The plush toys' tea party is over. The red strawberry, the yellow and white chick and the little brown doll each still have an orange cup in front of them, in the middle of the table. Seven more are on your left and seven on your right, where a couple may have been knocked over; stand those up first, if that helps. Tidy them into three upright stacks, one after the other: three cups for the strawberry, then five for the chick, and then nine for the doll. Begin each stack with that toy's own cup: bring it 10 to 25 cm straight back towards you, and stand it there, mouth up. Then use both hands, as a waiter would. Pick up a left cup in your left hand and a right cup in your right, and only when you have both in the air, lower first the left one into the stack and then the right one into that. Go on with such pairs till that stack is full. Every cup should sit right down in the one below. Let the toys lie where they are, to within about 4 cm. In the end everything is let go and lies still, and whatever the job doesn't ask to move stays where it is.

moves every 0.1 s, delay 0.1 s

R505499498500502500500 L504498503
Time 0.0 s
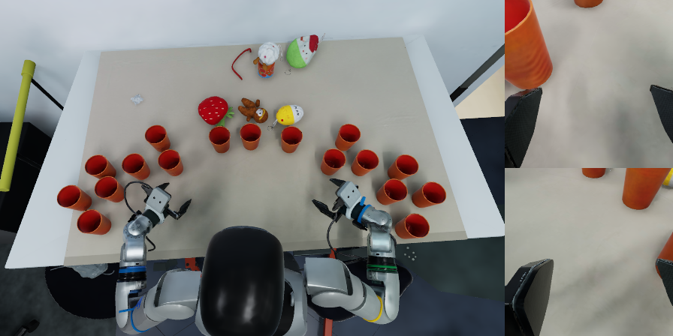C568 R548701310436544563568495573082e570680236 L443709312547547575582509444082e427686233

R509499495500505500500 L508496506500502499500
R522495489500511501500 L521491509499504498500
R531491485500515501500 L531487511499506498500
R545486480500522501500 L539482517499507497500
R554483477499526500500 L541481522498508497500
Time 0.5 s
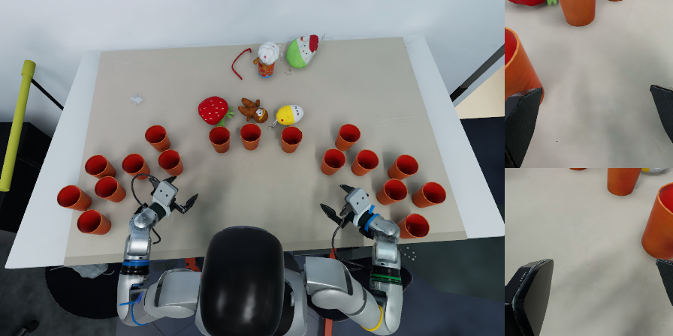C568 R556701305445545570578497563082e568678230 L450705317551545573579508440082e427686240

R561482472501530501500 L535482534496507497500
R563481470502531501500 L528484542494506498500
R563483467504533502500 L519491551491504499500
R564484465505533502500 L514496554489503499500
R562490462506533502500 L509503546490502501500
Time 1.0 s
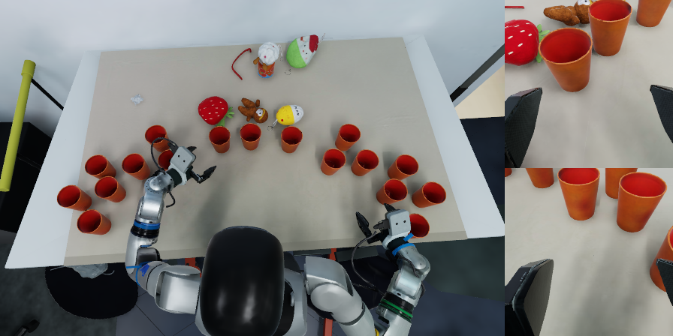C568 R581695293481543588597498522082e562675218 L464693337561544566573504431082e429684263

R562494460506533502500 L506508536492501502500
R553499464506530501500 L505509522495502502500
R546501468505526500500 L504505515497502501500
R532502478503518500500 L502502507
R523502484501512499500 L502498504
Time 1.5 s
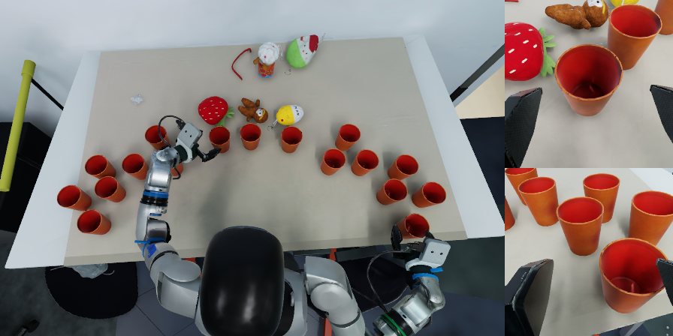C568 R604694280520534592598502478082e556677215 L467696349562551560571497429082e435678278

R512501491500506499500 L502495502
R506500494499503499500 L502494503
R503500495 L502494503
R503499496 L502494503
R502499496 L501496502
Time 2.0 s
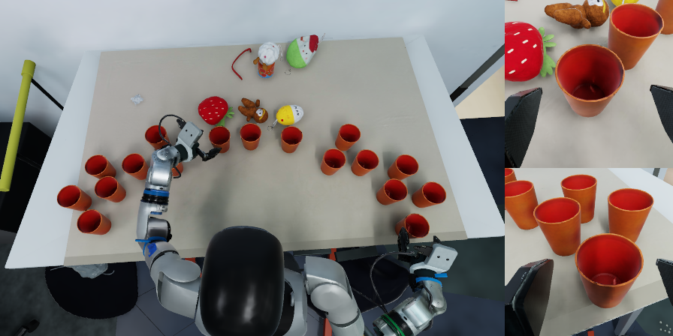C568 R608695278526533591596502472082e556678215 L467696349562551560571497429082e435678278

R502500495 L501498501
R502500496
R501500498
hold
hold
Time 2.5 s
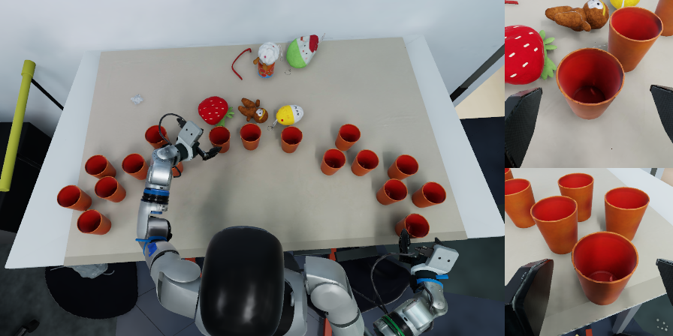C568 R608695277527534590596501471082e556677215 L467695350562550560570498429082e435677279

hold
L500502501
L501504502
L504510505
L507515508500499501500
L510519511
L510520513
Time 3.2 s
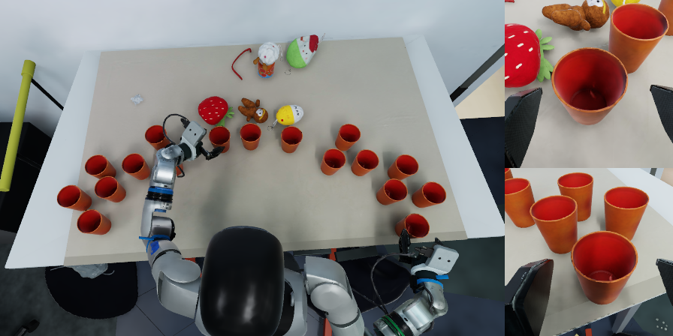C568 R608695277527534590596501471082e556677215 L470699352562550560570498429082e438678280

L509518512
L507516510
L504511506
L502507504
L501503502500500501473
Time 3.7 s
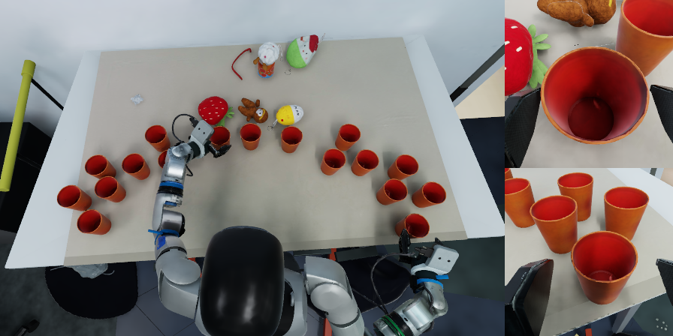C568 R608695277527534590596501471082e556677215 L474705356562551560571498429082e444678284

L501501501500500500473
L501501500500500500485
L501501500500500500490
L501501500500500500490
L501501500500500500490
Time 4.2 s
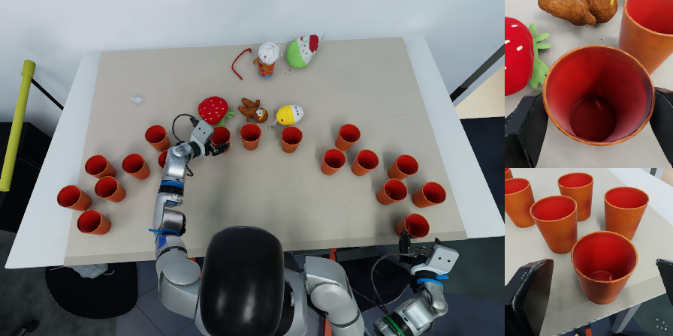C568 R608695277527534590596501471082e556677215 L474705357561551560571498429067e444678284

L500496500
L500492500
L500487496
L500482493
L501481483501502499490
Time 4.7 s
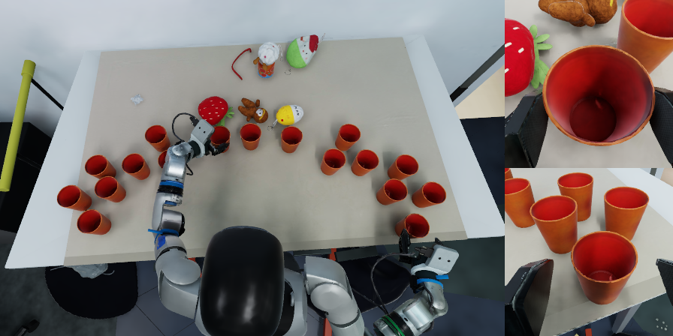C568 R608695277527534590596501471082e556677215 L474703356561552560571499429067e443678283

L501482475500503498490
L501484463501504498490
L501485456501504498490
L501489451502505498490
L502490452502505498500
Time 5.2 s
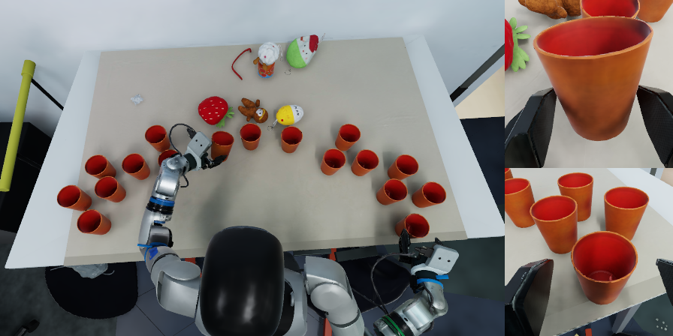C568 R608695277527534590596501471082e556677215 L473700343563553557568498427059e435682275

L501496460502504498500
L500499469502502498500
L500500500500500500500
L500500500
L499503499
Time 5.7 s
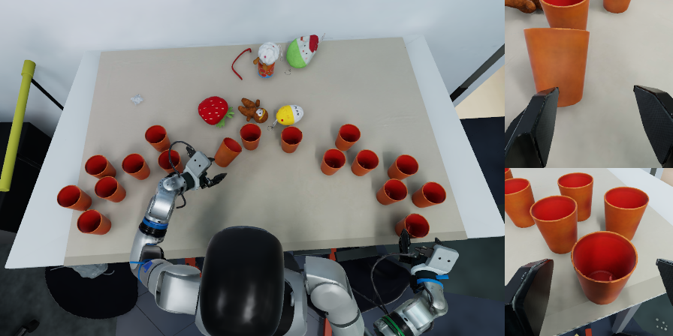C568 R608695277527534590596501471082e556677215 L474699329566551555564499423057e430686263

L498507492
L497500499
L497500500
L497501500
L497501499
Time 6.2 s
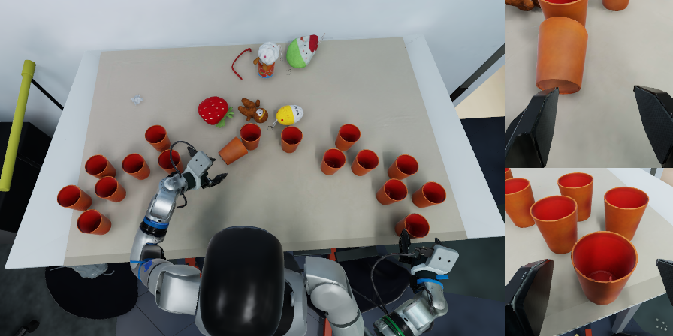C568 R608695277527534590596501471082e556677215 L474700328566552554564498423057e430685264

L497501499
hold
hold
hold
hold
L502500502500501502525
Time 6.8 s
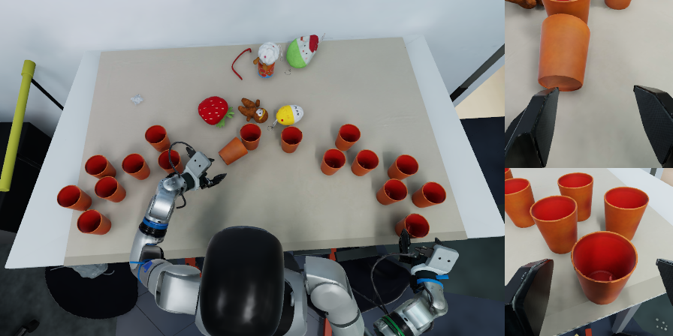C568 R608695277527534590596501471082e556677215 L474700328566552555565498424057e430685264

L504500505499501504525
L508500512497501511515
L510503517495500516500
L511505524493498525500
L512508526492496530500
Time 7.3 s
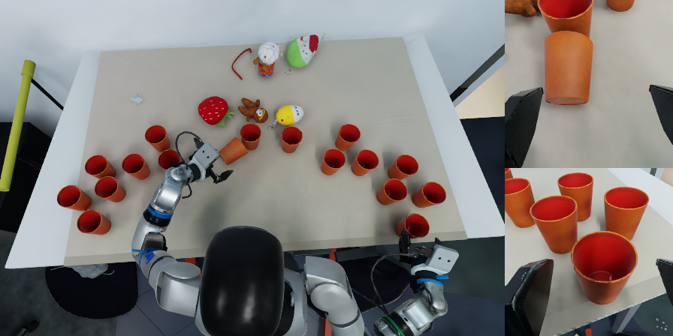C568 R608695277527534590596501471082e556677215 L478697333560560553563505422081e433680273

L512510527491494534500
L509513526490491535500
L503513521492491531500
L497513517494491526500
L494510511497493517500
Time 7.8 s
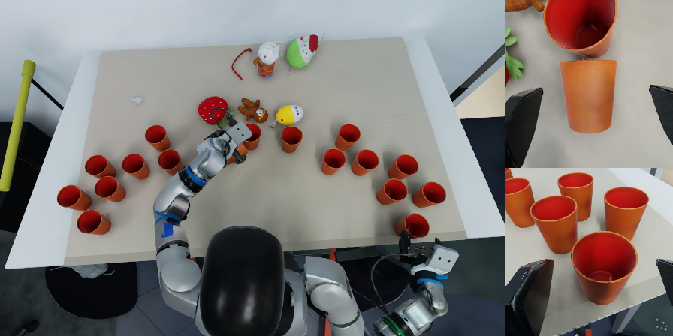C568 R608695277527534590596501471082e556677215 L486698344526585546561523424081e450666292

L495504508499495511500
L495500506501497507500
L498496505502499504500
L498496504502499502500
L499495504
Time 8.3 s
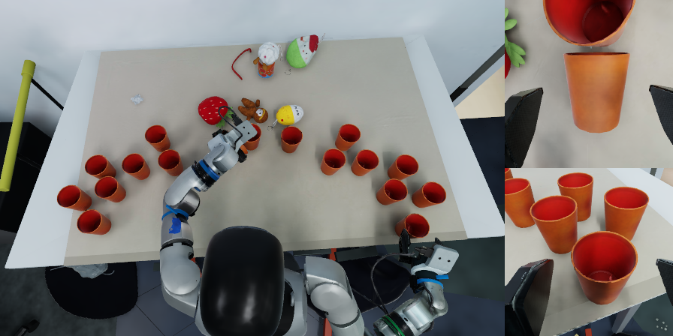C568 R608695277527534590596501471082e556677215 L485701346513589544561527426081e456663294

L499495504
L499495504
L499496503
L500497502
L500498501
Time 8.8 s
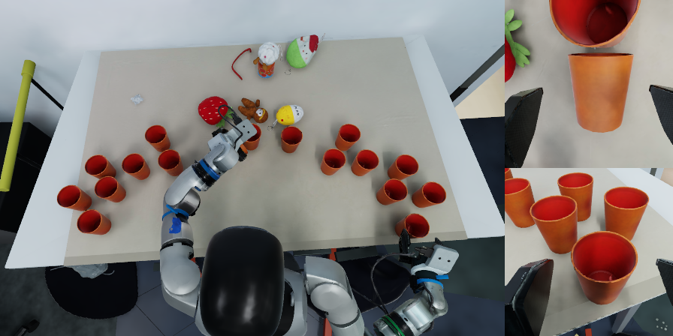C568 R608695277527534590596501471082e556677215 L485700347512588545562529427081e456662294

hold
hold
hold
L501504501
L501508502
L501518505
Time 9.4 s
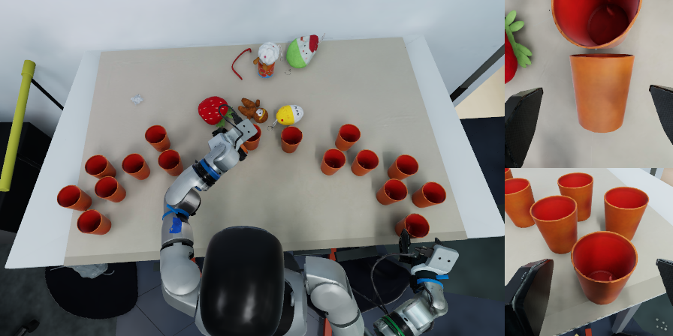C568 R608695277527534590596501471082e556677215 L485700347512588546562529427081e457663294

L501527506
L501532507
L501531508
L500523507
L499516505
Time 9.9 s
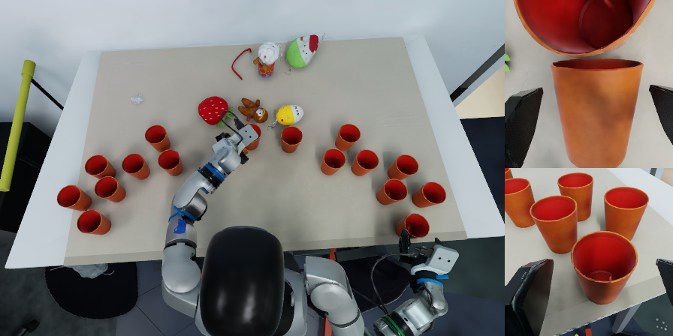C568 R608695277527534590596501471082e556677215 L486712349512588545561529427081e460667293

L499508503501500500475
L500504501500500500475
L500502500500500500485
L500502499499500500492
L500502499499500500492
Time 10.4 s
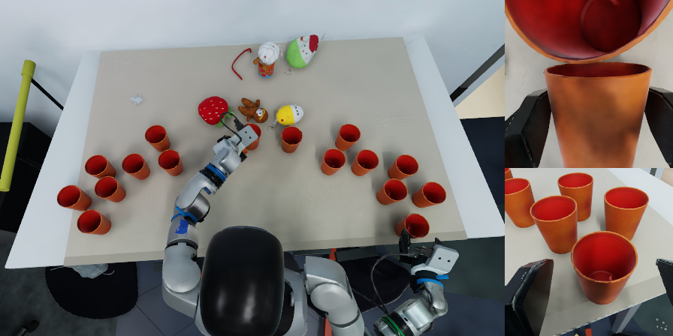C568 R608695277527534590596501471082e556677215 L485714351511588546561530427064e461668293

L501502499499500500492
L500499498500501499490
L499495498
L499490496501502496490
L498486495502503493490
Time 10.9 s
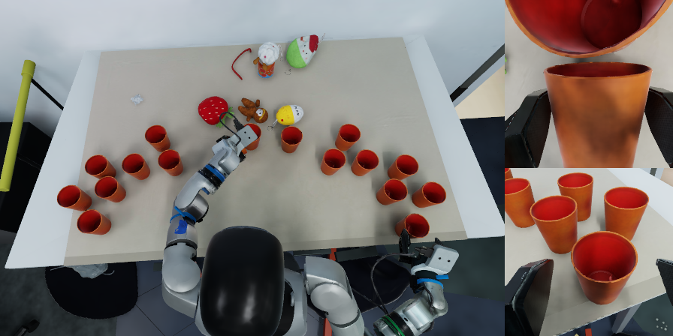C568 R608695277527534590596501471082e556677215 L485713350512588546561530427064e459669292

L495480491504506486490
L495475488506509481490
L493470484509511474490
L496466482512514469490
L495464482514513466490
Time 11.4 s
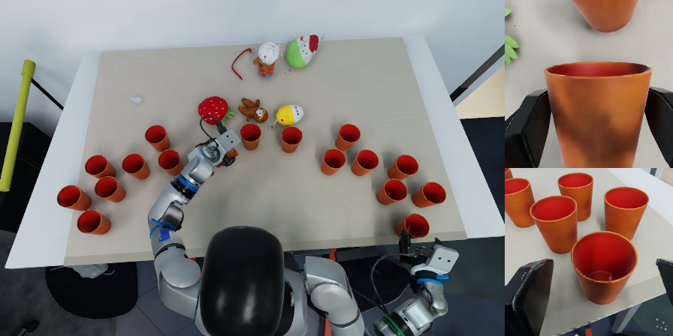C568 R608695277527534590596501471082e556677215 L478708345534580550561522424064e443674285

L497461484515511465490
L499465485516508464490
L498470485517506464490
L499478485517503466490
L499484485517500468490
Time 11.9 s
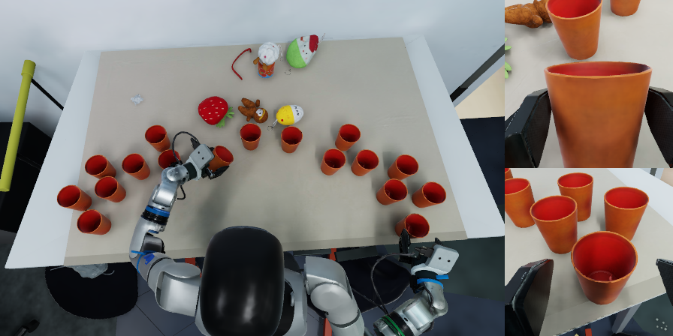C568 R608695277527534590596501471082e556677215 L475701336571543555559507419064e431683268

L499491487514498473490
L498495489512497478490
L498497492509497485490
L498500493507498488490
L498501494505499491490
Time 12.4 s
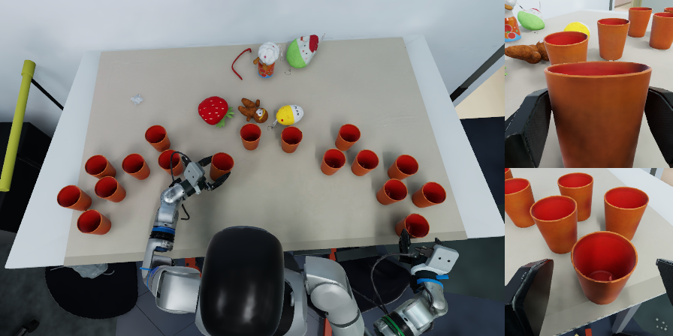C568 R608695277527534590596501471082e556677215 L476700330578508562562500421064e436693257

L497503495504499493490
L497504495503498494490
L498504496502498495490
L498505496501499496490
L498505496501499497490
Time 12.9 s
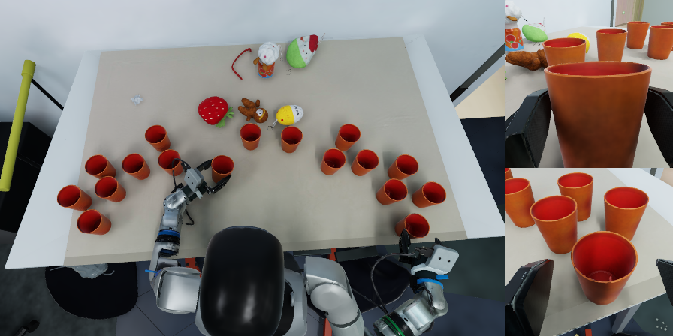C568 R608695277527534590596501471082e556677215 L477702329578498563563499422064e440695256

L498506497
L498506497
L498504498
L499501498
L499499499501500499519
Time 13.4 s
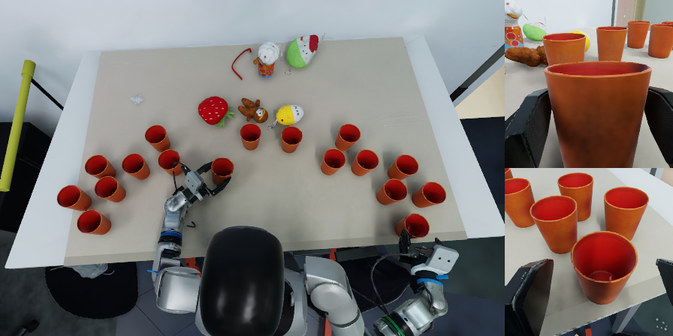C568 R608695277527534590596501471082e556677215 L476704328577497564564498423064e441696256

L499499499501500498519
L499499499500500498513
L499500498
L499500498
hold
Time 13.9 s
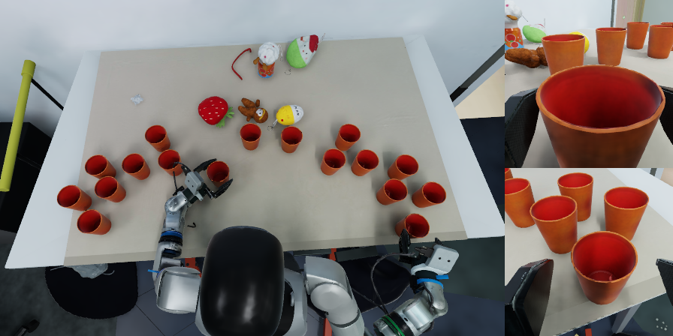C568 R608695277527534590596501471082e556677215 L476704328577496563563499423081e441696256

hold
hold
hold
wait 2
L497497498
L494495496
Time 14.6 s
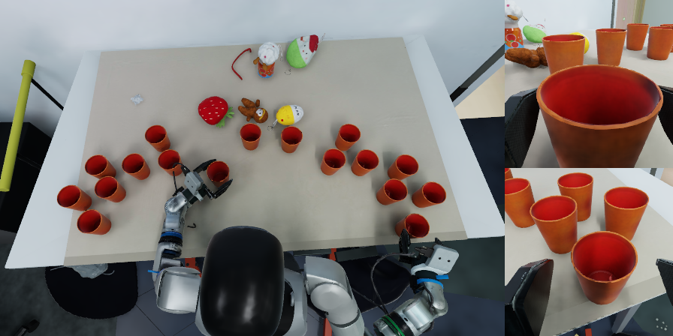C568 R608695277527534590596501471082e556677215 L476704328577495563563498423081e441696255

L486490491
L481485487500499500500
L469477481500497501500
L460470477499495501500
L453469482498489502500
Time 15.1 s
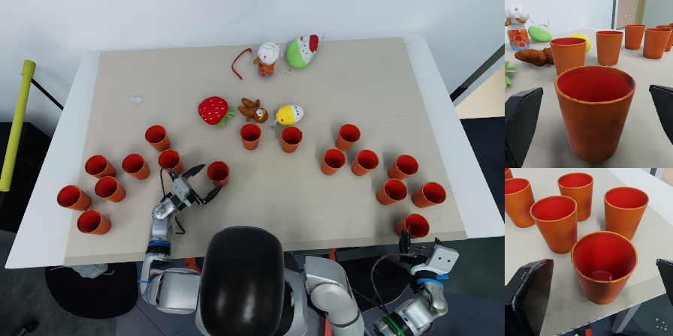C568 R608695277527534590596501471082e556677215 L467699321576498565565498424081e434693248

L452470489498484502500
L457480502497478503500
L461488512496475505500
L463499522492470506500
L461507527488466507500
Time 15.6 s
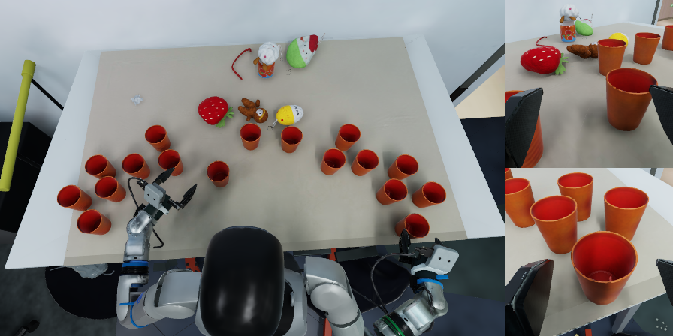C568 R608695277527534590596501471082e556677215 L449691319555506583584498445081e427686236

L463511524486468507500
L464511518486471506500
L471509510490479504500
L478507504493485502500
L486504501497492502500
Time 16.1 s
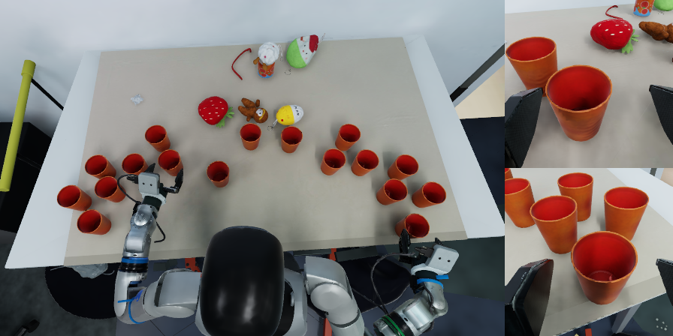C568 R608695277527534590596501471082e556677215 L436695327518525595598498482081e425685239

L491501501499496501500
L494500501
L494500500
L494500500
L494500500
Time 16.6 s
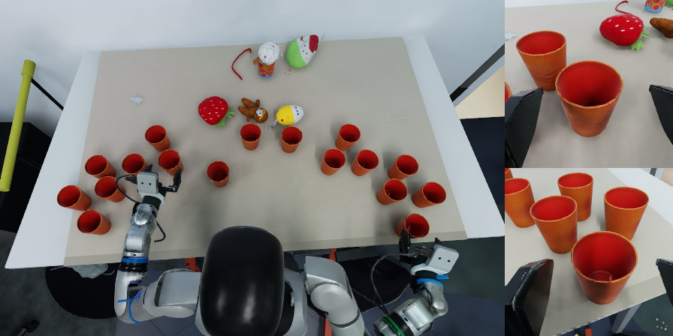C568 R608695277527534590596501471082e556677215 L434695328514526595599498486081e425685239

L495501500
L497501500
hold
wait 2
R501503502 L500503502
R502506504 L501505505
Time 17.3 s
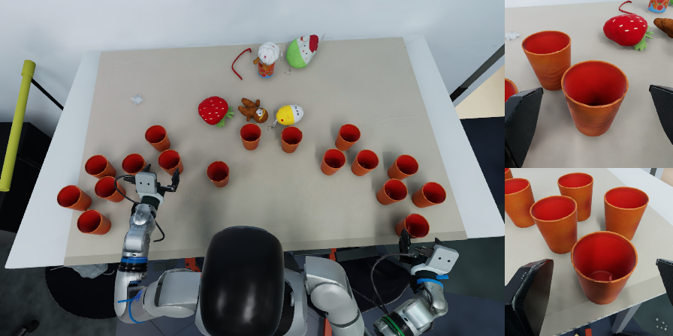C568 R608695277527534590596501471082e556678215 L433696328512527596599498488081e425686239

R505513510 L504511512
R507519515500500501500 L506516518
R508523519 L506521520
R507524519 L505523520
R505519515 L505519515
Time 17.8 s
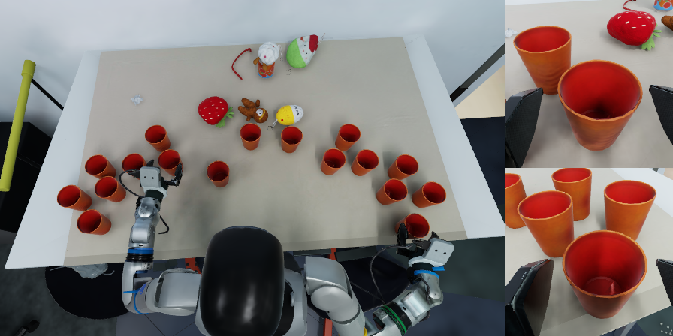C568 R610700282527533590596503471082e558681219 L434700333512526596599498489081e427688244

R503514510 L504513510
R501507506499500499473 L504506504499502501475
R499503504500500499473 L504501502500502501475
R499500503500499499485 L504499502500501501485
R498500503500499500489 L504499502500501500491
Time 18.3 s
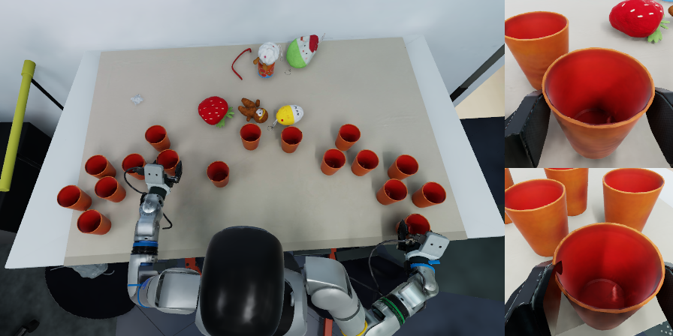C568 R612705286528534590595502470066e560683223 L434705337512527595599498488065e429690248

R498500503500499500490 L504499502500501500491
R498500502500499500490 L504499501500501500491
R496495503 L504493500500502500490
R495490503500498500490 L505486500500503500490
R484478507500492500490 L514471498501510499490
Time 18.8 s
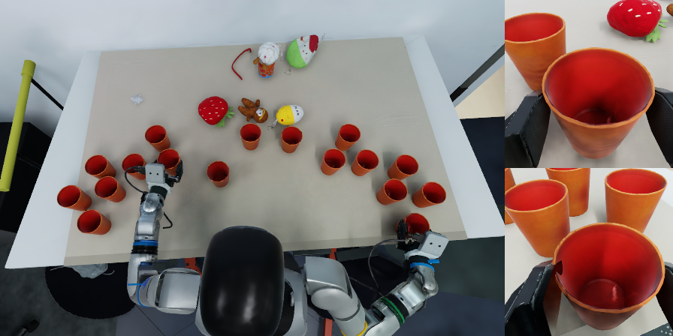C568 R612705287528534590595501470066e560683223 L435705337512528595599499487065e429690249

R475469510501488500490 L522460496501516499490
R458462517501481500490 L538451491501527498490
R446461523502476501490 L549450488500534498490
R438465528502472501490 L558456483500538497490
R435470529502471501490 L563467478499539497490
